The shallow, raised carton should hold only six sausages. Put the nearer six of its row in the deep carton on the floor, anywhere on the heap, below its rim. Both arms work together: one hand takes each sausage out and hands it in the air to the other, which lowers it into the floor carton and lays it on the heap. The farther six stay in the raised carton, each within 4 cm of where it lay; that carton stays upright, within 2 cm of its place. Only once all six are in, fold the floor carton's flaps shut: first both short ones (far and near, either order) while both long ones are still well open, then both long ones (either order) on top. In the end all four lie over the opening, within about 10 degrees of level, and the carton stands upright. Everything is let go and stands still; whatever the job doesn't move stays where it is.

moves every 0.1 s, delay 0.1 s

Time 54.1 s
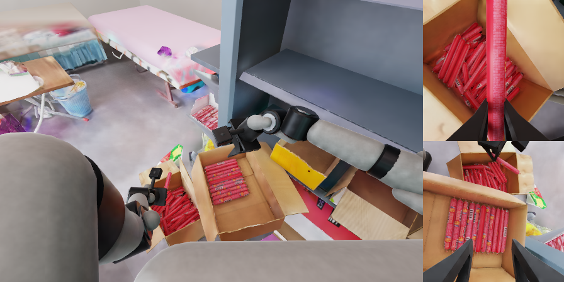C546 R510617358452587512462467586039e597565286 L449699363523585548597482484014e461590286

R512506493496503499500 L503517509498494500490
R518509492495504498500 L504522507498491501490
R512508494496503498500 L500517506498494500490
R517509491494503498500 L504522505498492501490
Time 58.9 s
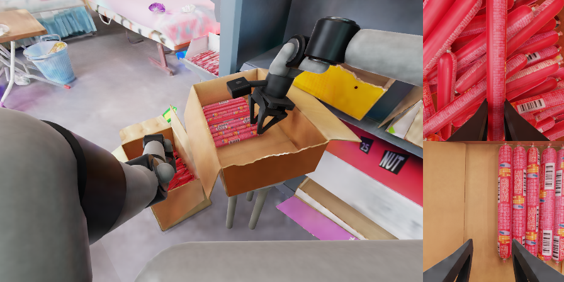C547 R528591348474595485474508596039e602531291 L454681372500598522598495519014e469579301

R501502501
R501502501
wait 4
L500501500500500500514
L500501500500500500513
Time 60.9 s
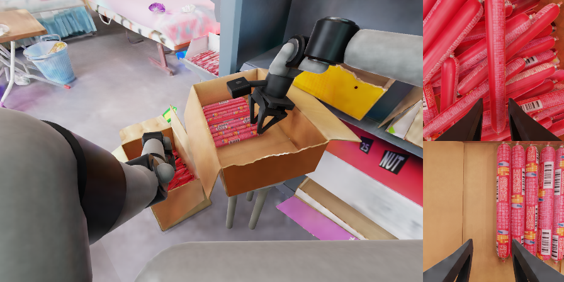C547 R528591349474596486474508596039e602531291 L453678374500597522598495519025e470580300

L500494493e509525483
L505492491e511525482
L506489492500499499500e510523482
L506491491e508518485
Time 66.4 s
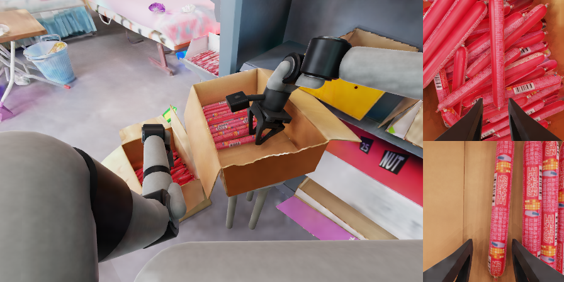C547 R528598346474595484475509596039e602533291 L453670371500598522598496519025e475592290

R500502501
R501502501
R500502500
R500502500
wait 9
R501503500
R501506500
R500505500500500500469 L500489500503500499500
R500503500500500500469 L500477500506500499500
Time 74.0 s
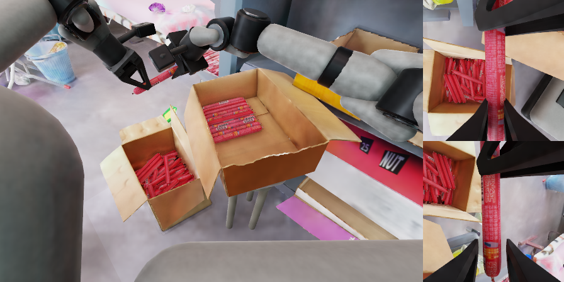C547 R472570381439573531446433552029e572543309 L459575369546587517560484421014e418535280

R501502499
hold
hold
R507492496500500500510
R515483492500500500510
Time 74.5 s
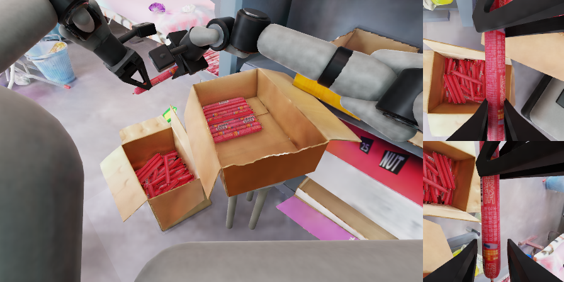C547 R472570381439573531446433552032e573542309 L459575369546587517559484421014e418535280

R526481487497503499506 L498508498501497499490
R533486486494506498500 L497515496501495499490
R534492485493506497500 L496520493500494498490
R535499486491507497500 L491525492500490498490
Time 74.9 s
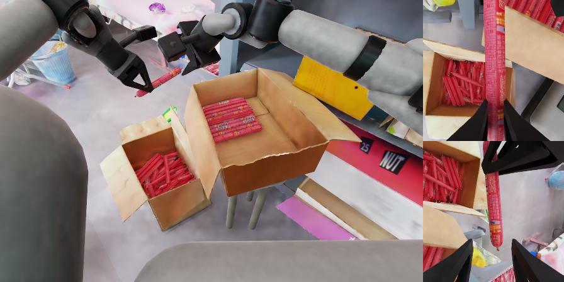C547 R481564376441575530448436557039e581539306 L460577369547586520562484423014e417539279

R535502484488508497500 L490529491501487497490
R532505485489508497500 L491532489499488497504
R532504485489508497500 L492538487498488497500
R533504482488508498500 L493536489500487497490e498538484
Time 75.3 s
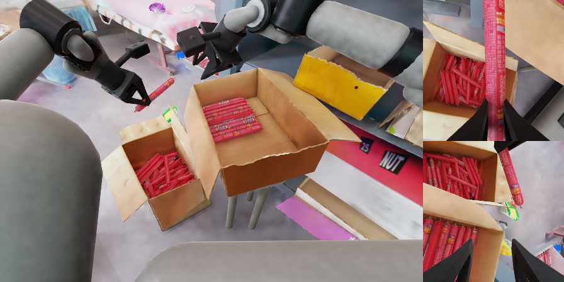C547 R493564370446581524452447570039e590536301 L456586366546584529573482434014e415551274

R532503484490508498500 L496533490501489497490e500535484
R533505484489508497500 L498535490499489497504
R533505482487508497500 L496534493500487498500
R531503484489507497500 L500532492500488497490
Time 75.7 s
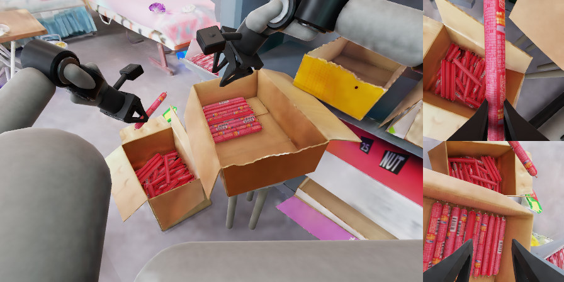C547 R505566364450585516459461583039e598532296 L453598363542582538584482448014e416565269

R531505484489508497500 L502535492499488497490
R532508481488508496500 L502535495499486499504e520538490
R529507484489507497500 L503531497499488499500e516529492
R525515487489506495500 L504531499498488500490
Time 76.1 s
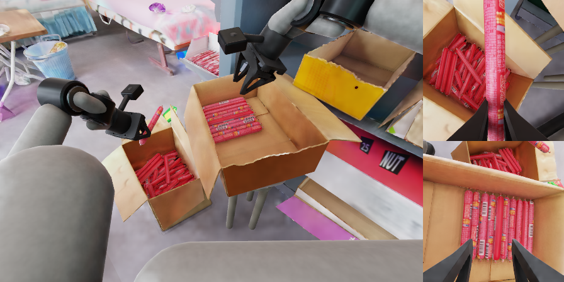C547 R517568358455589507467476591039e603529290 L453611361535582545591480464014e424582265

R522525487488506493500 L503535502498486501490
R517526488489505494500 L507532500497488500504
R511529494491504494500 L506531500496489501500
R508535498491503492500 L506529503496489503490
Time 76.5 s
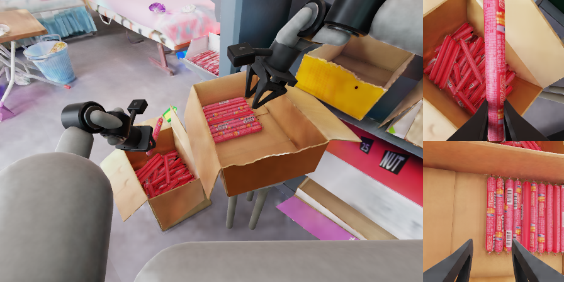C547 R524575353462592498472491595039e604528289 L454622361526584547596481481014e435593265

R504541497490502491500 L508530505496488503490
R498533497492501493500 L509535504495488503504
R499526499494501495500 L509538504494488504500
R500522498495501496500 L510534503495489503500
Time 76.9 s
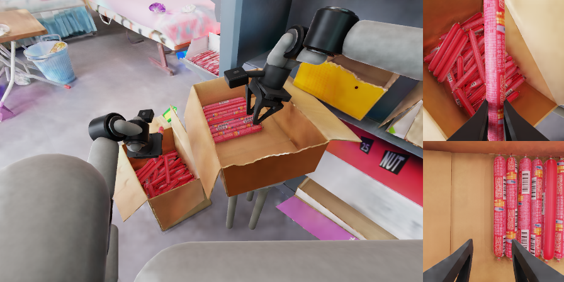C547 R525588353472595489474503597039e600531293 L456634363513588546599486499014e448600267

R501514498497500497500 L509533502495492502490
R500506498 L506536503495493502490
R501502499 L503539504494493503504
R501502499 L502522504497495502500
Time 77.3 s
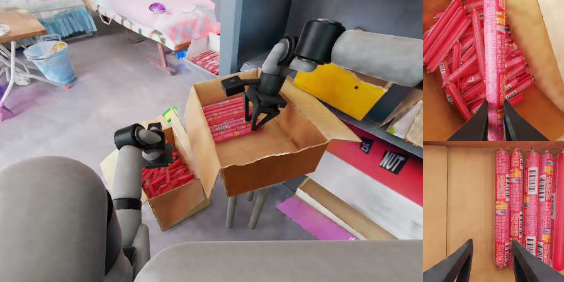C547 R525592353474596486474507596039e598533294 L459649363505592538599490511014e460604270

R501502499 L502520505498497501490e514501507
R501502499 L499525507497498501490e512498511
R501502499e498494500 L502537504495498500504
R501502499e498493500 L500521504
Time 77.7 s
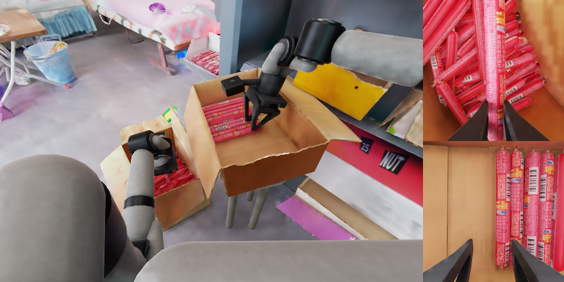C547 R526593352475596485475508596039e598533294 L459661363502595531598493516014e465603273

L499517507498499501500
R499499502 L500520508498499500490e510494515
L501523506497499500490e512494515
L502518505498499500504
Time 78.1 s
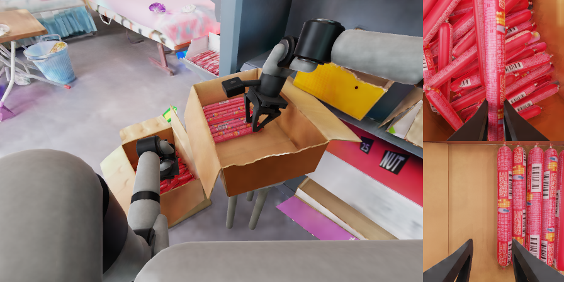C547 R526593352475596485475508596039e598531294 L459671364501597526598495517014e467601277

L500511506
R500502499 L498508507500499500500
R500503499 L498508506500499500490
R500502500 L498507505
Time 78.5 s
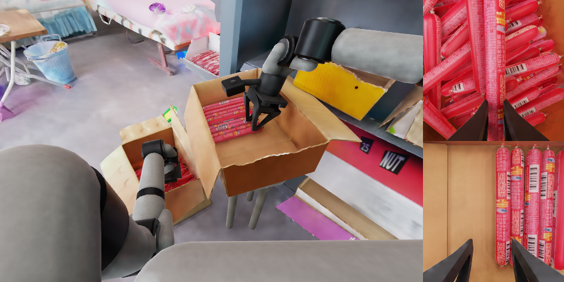C547 R526593353475596486475508596039e598531294 L460677364501597522598495518014e469599281

L498505506500500500504e508497508
L498506505e508496509
Re499496500 L501505506
Re499495500 L501506505500499500490
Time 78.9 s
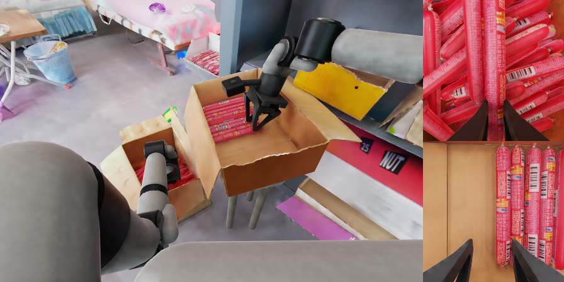C547 R526593352475596485475508596039e598531294 L459680364500598521598496518014e471598284

L499504504
L498501503501500501504
L498501502
L497501502
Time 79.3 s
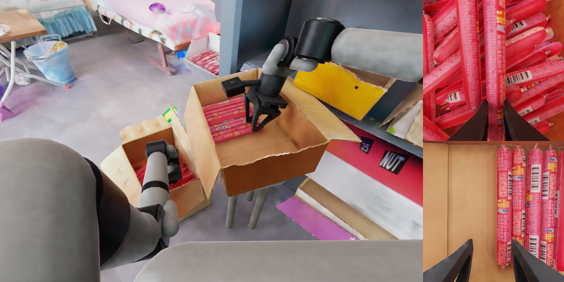C547 R526593352475596485475508596039e598530294 L460680365501598520598495519014e471596285

L497501501501500501490
L497501501
L498502501500500500504
L499502500
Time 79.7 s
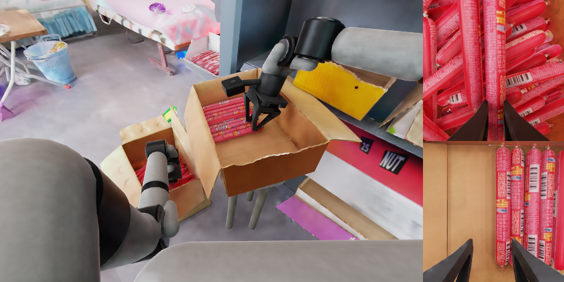C547 R526593353475596486475508596039e598529294 L460680365501598521598495519014e471596285

hold
R500502499 L499500501500500500490
hold
L500501500500500500504
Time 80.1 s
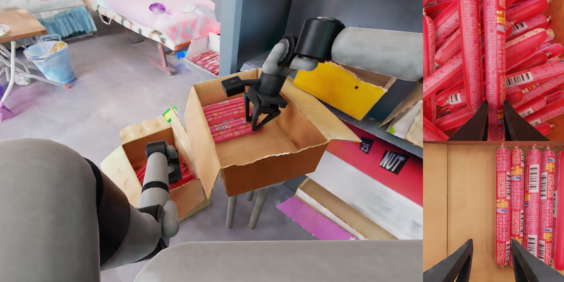C547 R526593353475596486475508596039e598529294 L460681365501598521598495519014e471596285

hold
hold
R501504499 L500501501500500500490
R502507499499500501500
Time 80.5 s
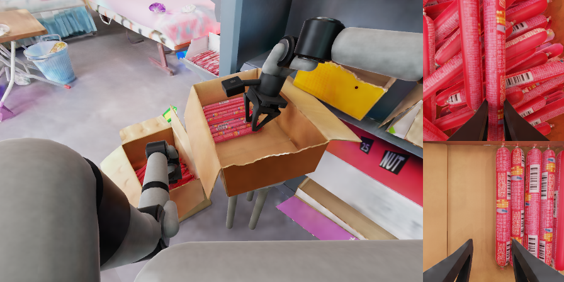C547 R526593353475596486475508596039e598529294 L460681365501598521598495519014e471596285

R501507499 L500500501500500500504
R502508500
R503509500
R503507500 L500501500500500500490
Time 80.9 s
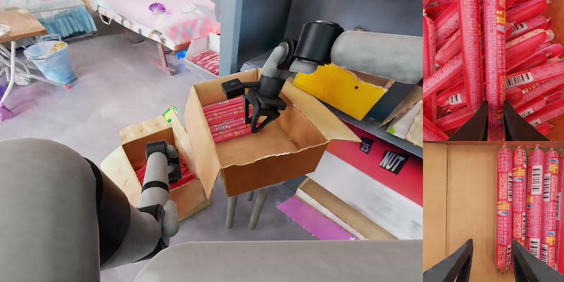C547 R525594352474595485474508596039e598530294 L460681365501598521598495519014e471596285

R503508500
R503508500 L500501500500500500504
R503509500
R503509500
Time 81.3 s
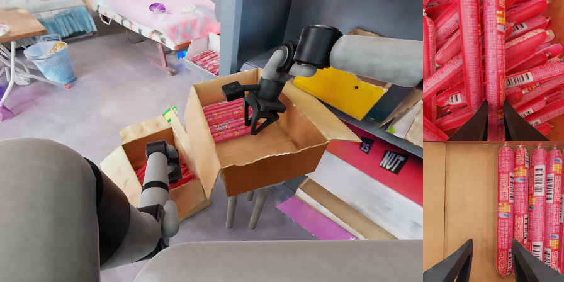C547 R525596352474595485474509596039e598531294 L460681365501598521598495519014e471596285

R504509501 L500501500500500500490
R503509500
R503509500 L500501500500500500504
R504509500
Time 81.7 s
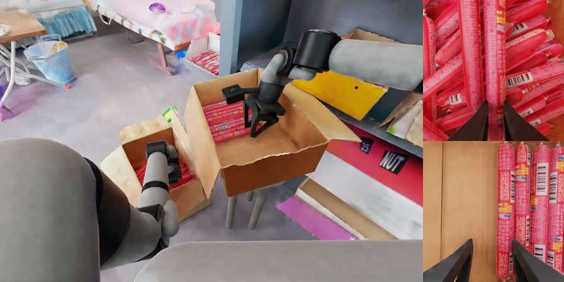C547 R525598352473595485474508596039e598532294 L460681365501598521598495519014e471596285

R504509499
R500500500500500500500 L500501500500500500490
hold
L500501500500500500504
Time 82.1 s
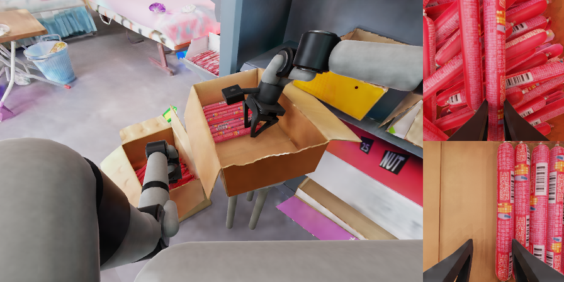C547 R525598352473595485474508596039e598532294 L460681365501598521598495519014e471596285

hold
R502503498
R502505495 L500501500500500500490
R504504492
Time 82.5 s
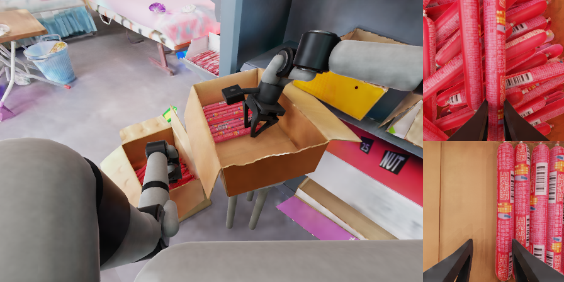C547 R526598352473595485474507596039e598532294 L460681365501598521598495519014e471596285

R504503488 L500502500500500500504
R504502488
R505503489
R503498494 L500501500500500500490
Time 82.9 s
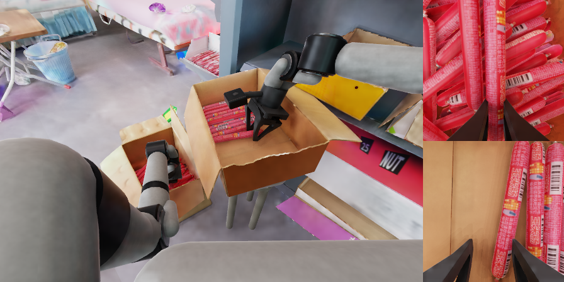C547 R527598349473595486473507596039e600531292 L460680365501598521598495519014e471596285

R501493497
R499493502 L500502500500500500504
R498495506
R498500509
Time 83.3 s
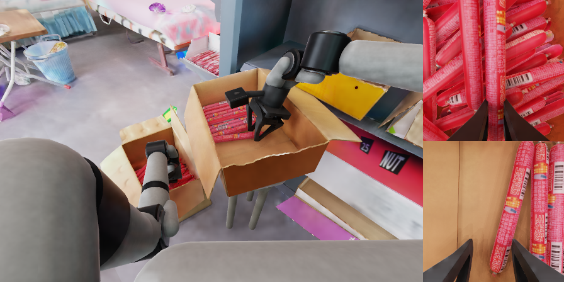C547 R527597348473595486474507596039e601530292 L460681365501598521598495519014e471596285

R498503509 L500501500500500500490
R500503506
R500505503 L500501500500500500504
R501508501
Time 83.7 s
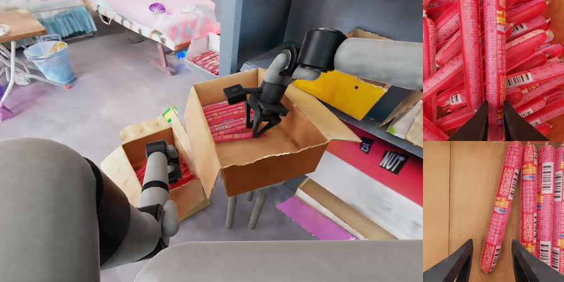C547 R526597350473595486475507596039e599531293 L460681365501598521598495519014e471596286

R501509500
R501508500 L500501500500500500490
R501509500
R501508501 L500502500500500500504
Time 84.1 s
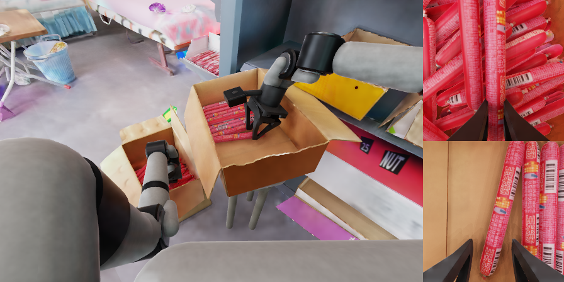C547 R526598350473595485474508596039e599532293 L460681365501598521598495519014e471596286

R500505500
R500503501
R500502501 L500501500500500500490
R500502501
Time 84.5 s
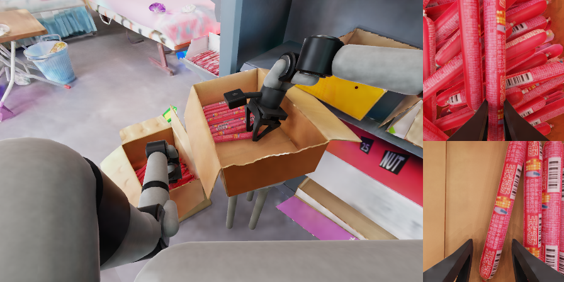C547 R527600350473595485474508596039e599532293 L460681365501598521598495519014e471596286

R500502501 L500501500500500500504
R500502501
R500502500
R501502500 L500501500500500500490
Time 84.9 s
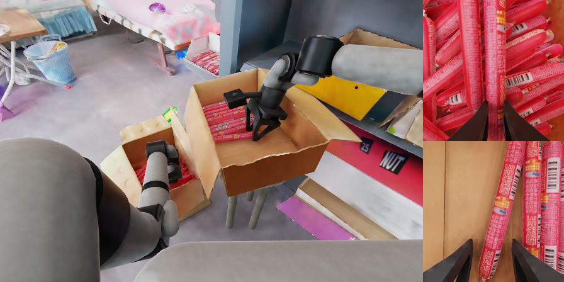C547 R527600350474595485474508596039e599532293 L460681365501598521598495519014e471596286

R500502500
L500501500500500500504
hold
hold
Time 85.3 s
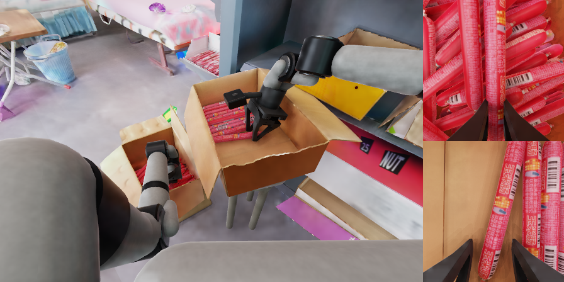C547 R527600350474595485474508596039e599532293 L460681365501598521598495519014e471596286

L500502499500500500490
L500501500
L500501500500499500504
R500501500500500500469 L500501500500500500514
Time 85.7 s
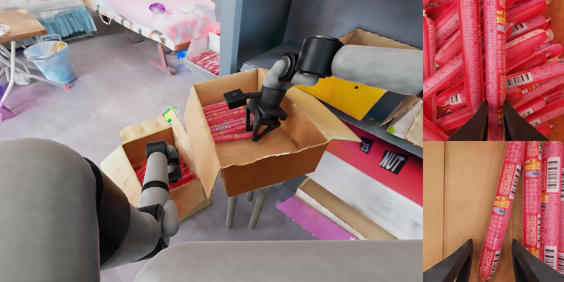C547 R527600350474595485474508596039e599532293 L460681365501598521598495519014e471596286

R500501500500500500469 L499502499500500500514
R500501500500500500482 L500501500500500500510
R500501500500500500494
R500501500500500500494
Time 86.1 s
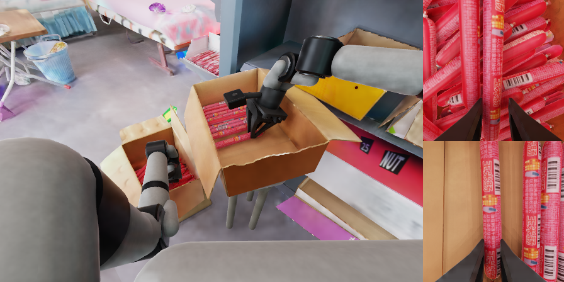C547 R527600350474595485474508596015e599532293 L460680365501598521598495519026e471596285

R500501500500500500494 L500502499
R502490500 L500490499502500500500
R504478500 L500478499504500499500
R503460501504499505490 L501464497506501499500
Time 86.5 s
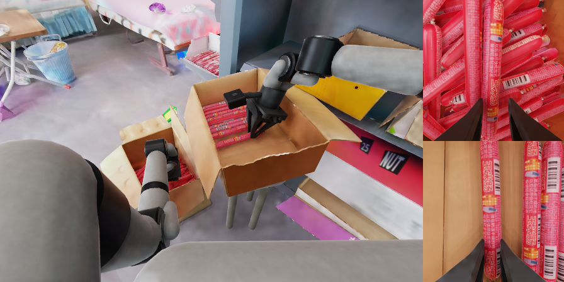C547 R527599350474595485474508596015e600532292 L460676367501597524598495519026e471598283

R502446503509499510490 L499459491507501499500
R499443503512498512490 L498453491508502499500
R497446504512498513490 L498452491508502499500
R486463508512496510490 L498459493507504498500
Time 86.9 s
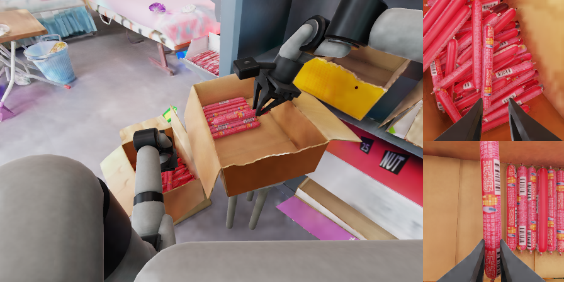C547 R527579352461592495472493596014e605526287 L459656366502593536598491516026e470603274

R479479512511495506490 L498466493505506497500
R472489511510494504504 L497470492504507497500
R480493506507495503500 L497483494503505498500
R479496510508495502500 L490484494502505500500
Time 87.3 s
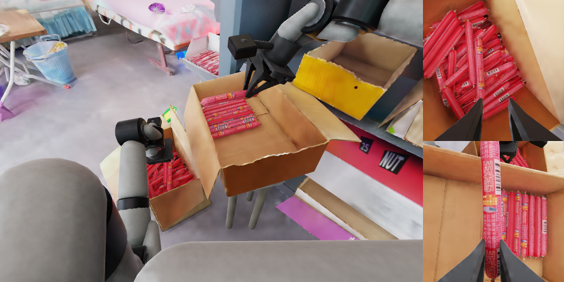C547 R519570355453588505467478592013e604525287 L460641365510589544599486507026e463605270

R473500516509494502500 L491479493503508498500
R464501518510493502500 L489470494505510498500
R475501510507495502500 L489480497503507500500
R476501509507495501500 L492481498502507499500
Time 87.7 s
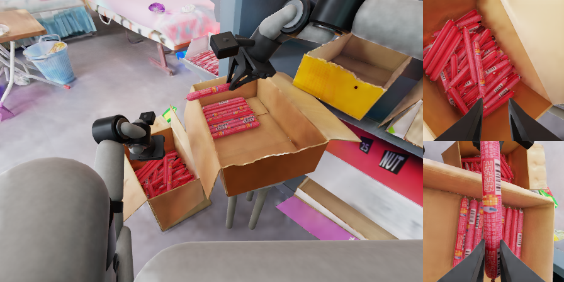C547 R509569361450586512461466586014e600529293 L457632362517587547598482496026e451602266

R473501515509495501500 L494478496503510497500
R464501517511493502500e479518519 L490471496504511498500
R474500509507494502500e486514512 L491480498503507500500
R475501510506495502500 L494479500503508499500
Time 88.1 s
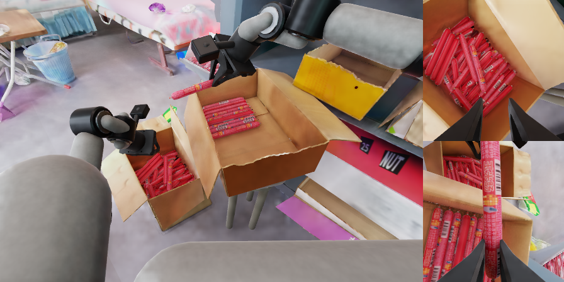C547 R499570366448584518456456578014e593533298 L454624360526585547597480484026e440597265

R473500517509495502500 L497474499503511497500
R465500518511493502500 L491466501504512499500
R474500508507494501500 L493476502503508500500
R476501509506495501500 L495477501501508501500e470466502
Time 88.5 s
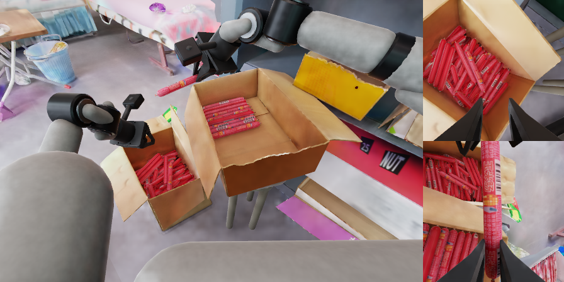C547 R488570372445580524451446569014e586536303 L453615360534582545593478470026e428587264

R472500515509495502500 L498470501501511500500e465455503
R466501518510494502500 L490463504502512502500
R468501511508493502500 L492461506502512502507
R474500509507495502500 L496464504500513502507
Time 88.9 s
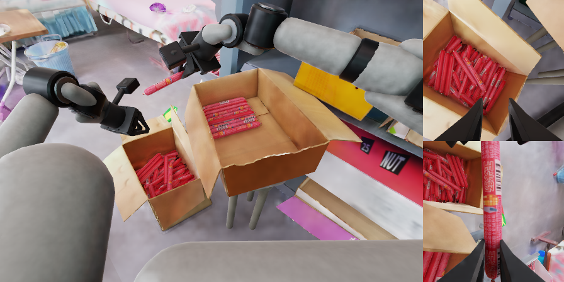C547 R478570379442576529448438558014e578539307 L452602360542581541587478456027e417571265

R479500509506496502500 L496464505500513503505e483440507
R488500505504497501500 L493461508501512504505e488438508
R495500501 L494459509500512505505
L494459509501511505500
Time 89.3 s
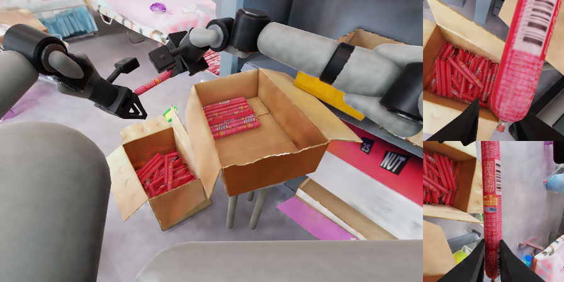C547 R472571381440574531446434552014e572540309 L453590361547583530577478441034e411550268

L497459510502511504505
L497465508501510503500
L498472507500508502500
L500476506501507502500
